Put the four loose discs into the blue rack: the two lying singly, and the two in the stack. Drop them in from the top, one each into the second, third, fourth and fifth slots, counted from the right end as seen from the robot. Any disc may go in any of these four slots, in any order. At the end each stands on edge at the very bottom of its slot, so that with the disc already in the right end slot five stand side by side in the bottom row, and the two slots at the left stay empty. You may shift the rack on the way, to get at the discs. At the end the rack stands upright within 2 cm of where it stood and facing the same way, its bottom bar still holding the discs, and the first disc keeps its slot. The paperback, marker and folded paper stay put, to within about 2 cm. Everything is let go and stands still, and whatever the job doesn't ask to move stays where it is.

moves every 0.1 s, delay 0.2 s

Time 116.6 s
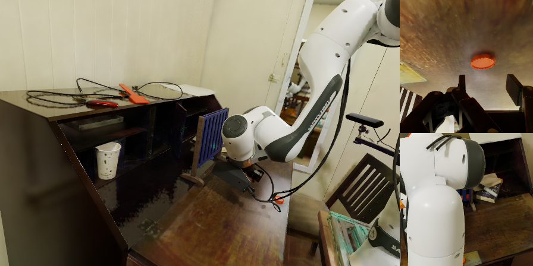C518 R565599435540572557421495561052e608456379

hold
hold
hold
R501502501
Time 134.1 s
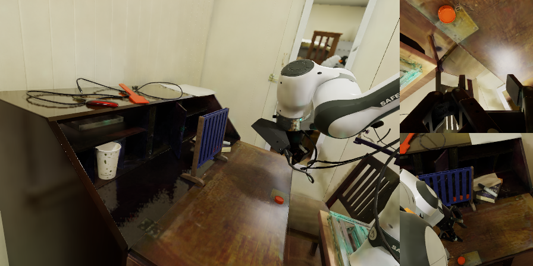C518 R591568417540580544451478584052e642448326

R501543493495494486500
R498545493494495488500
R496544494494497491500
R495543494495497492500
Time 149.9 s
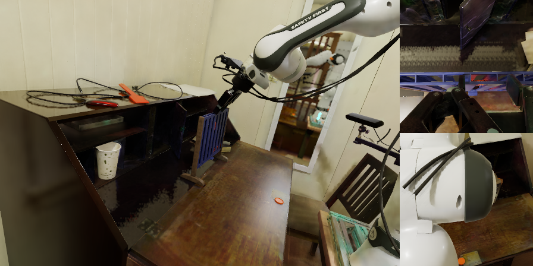C518 R525542452456587523545499589053e630445360

hold
hold
hold
hold
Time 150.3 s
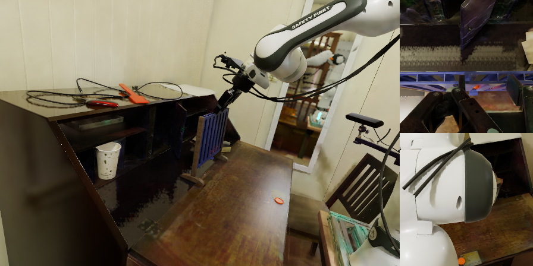C518 R525542451456587523545499589053e630445359

hold
R505491498
R510481495
R523470489501499496500
R535462484502497493500
R545466480504496488500
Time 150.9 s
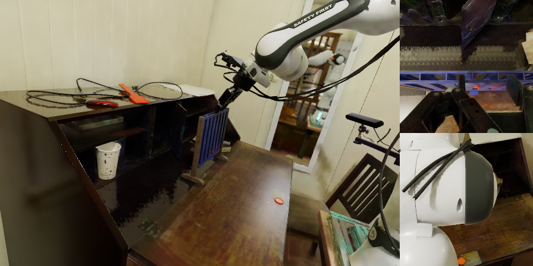C518 R526539450456587522544499590053e633445357

R549473478506495485500
R543484480506496485500e521502461
R542493480506496484500e514503461
R544500481506495483500
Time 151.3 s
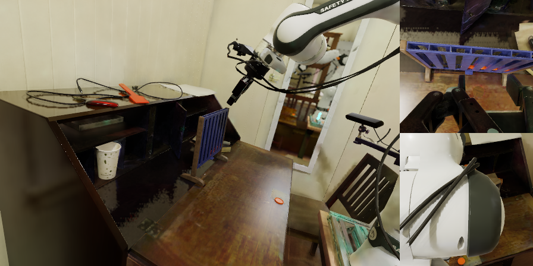C518 R539529442467591523536490593053e643445347

R540503485506495484500
R542506485506494483500
R543509485506493482500
R539509487505493484500e503506470
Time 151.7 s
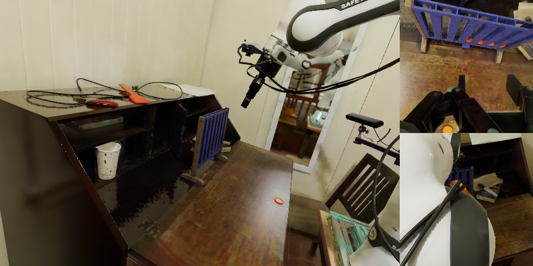C518 R548529437478594525530482594053e647446338

R539513486505492483500e500507470
R541516486505492482500
R537516489505493483500
R537519489504492483500
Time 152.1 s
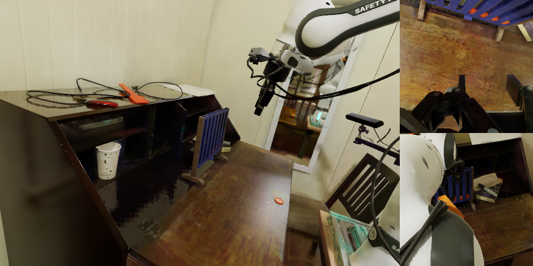C518 R559533431492596526519476595053e649447331

R537522489503491482500
R533520491503492484500
R532523491503492483500e492504485
R532526491502492482500e490503486
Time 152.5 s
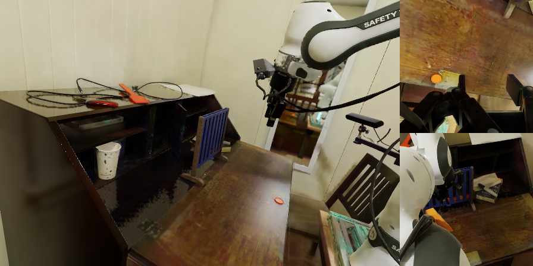C518 R569540425506596527507472596053e650449327

R529524493502492483500
R528528494501492482500
R527530495501491482500
R523528496500492483500
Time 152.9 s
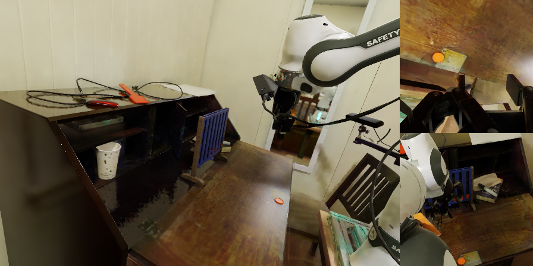C518 R577549421519594528496472596053e648449324

R521532497499492482500
R519536497498491481500
R516534499498492483500
R513538499497493483500
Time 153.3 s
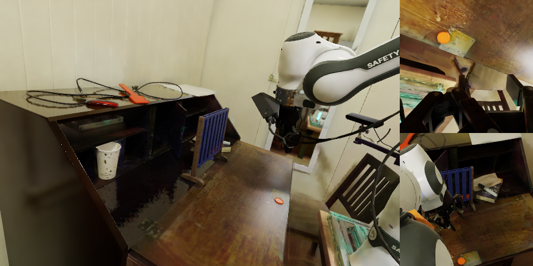C518 R585558417532590529484475595053e645449326

R512540500497493482500
R509537500497494484500
R506541500496494483500
R505544500495494482500e452495559
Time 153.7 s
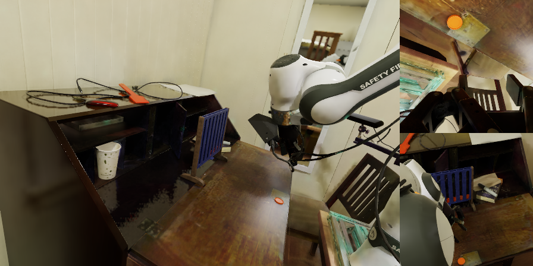C518 R591569415545584529473482594053e638447332

R502541501495495484500e454498560
R497544502495496487500
R494543503495497490500
R492542503495498492500
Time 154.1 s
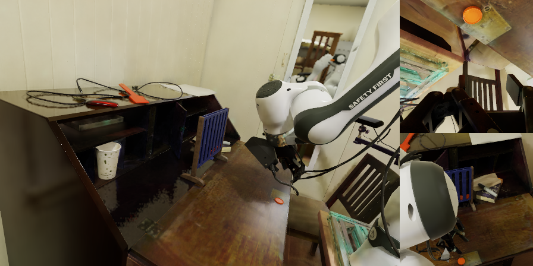C518 R595580413557577530465490593053e628445345

R490532503496499495500
R488529503497500498500
R488525504
R489522504
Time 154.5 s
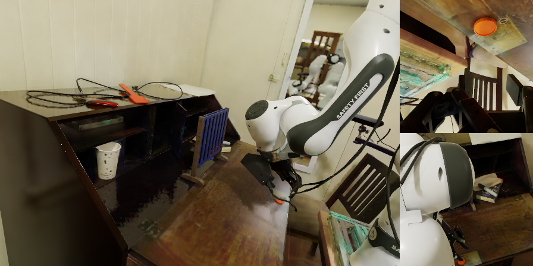C518 R596590413562574528463496593053e621446359

R490521504
R490519504
R490517505
R490516505
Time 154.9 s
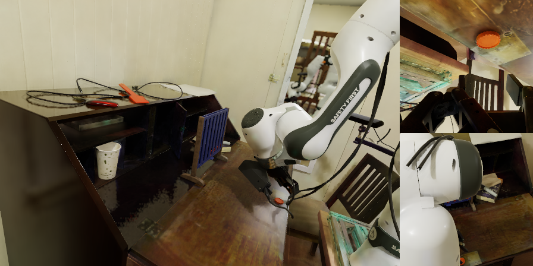C518 R596595413562573527463497593053e618448366

R490516506
R489517504
R488514503
R488511503
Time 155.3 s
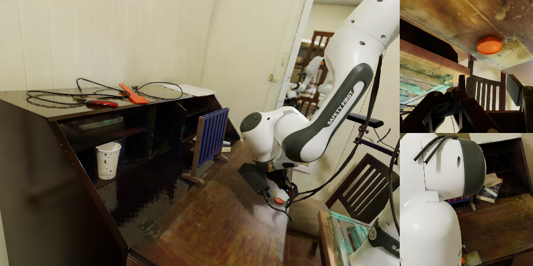C518 R597597413563573526464498593053e617449369

R488509503
R489508504
R490508504
R490508504
